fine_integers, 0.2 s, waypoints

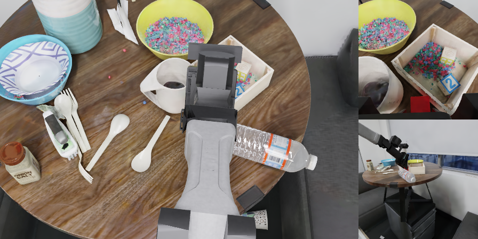R 565 -104 51, 73 -12 -67, -16 -99 0, 41. Camera 147 -11 761, 48 -4 -87, -7 -100 0
56486,-10403,5141,28025,-2275,12386,4143

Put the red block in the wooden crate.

56500,-10425,5192,28017,-2283,12395,4166
